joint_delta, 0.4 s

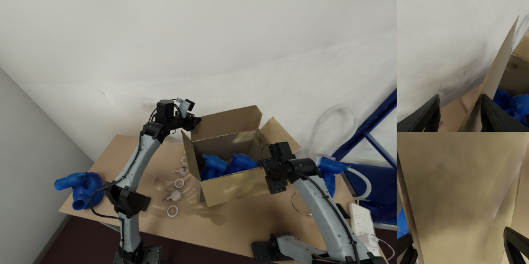R joints 5 69 76 -76 2 85, 246 -291 239, 37 0 -93, -92 -17 -36, 92. L joints -24 116 132 -38 24 3, 492 18 400, 61 -71 -35, -73 -67 10, 46. Camera -69 9 880, 69 0 -72, -4 -100 -3

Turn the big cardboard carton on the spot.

R501503497491506500499 L495501504485503501500
